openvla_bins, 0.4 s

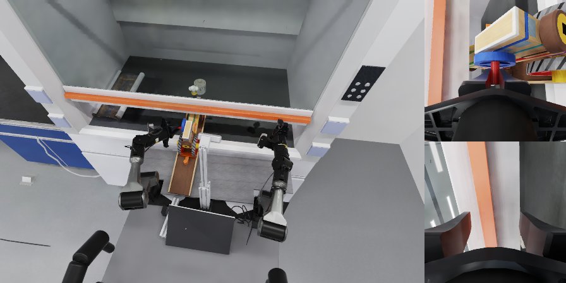R 305 -69 1080, 11 -72 68, -12 67 73, 57. L -178 -70 1169, 65 -37 66, -8 83 54, 12. Camera 1108, 1 -58 -82

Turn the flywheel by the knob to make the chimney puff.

128 128 128 128 128 128 167 130 112 125 128 128 128 23
